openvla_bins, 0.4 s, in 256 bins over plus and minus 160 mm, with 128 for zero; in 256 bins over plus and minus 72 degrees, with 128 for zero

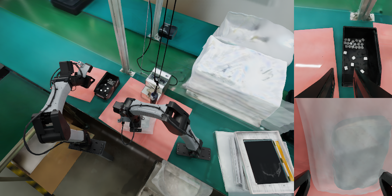R -48 155 971, 18 45 87, 7 -89 44, 98. L -342 -115 963, 32 -18 93, 90 38 -23, 29. Camera 974, 2 -46 -89

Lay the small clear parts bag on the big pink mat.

139 125 94 128 128 128 255 128 128 128 128 128 128 79
